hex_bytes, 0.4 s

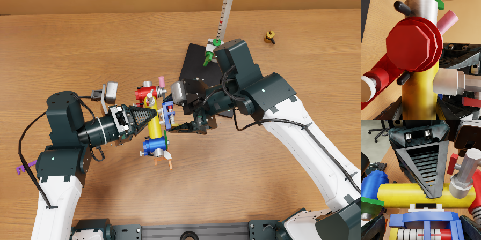R -19 635 226, -88 44 -16, -19 -3 98, 69. L -64 646 228, 89 23 38, 26 -97 -1, 28. Camera 928, 0 95 32, 100 0 0

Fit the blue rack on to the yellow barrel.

8948017597FF800807464800800800800800800FFF
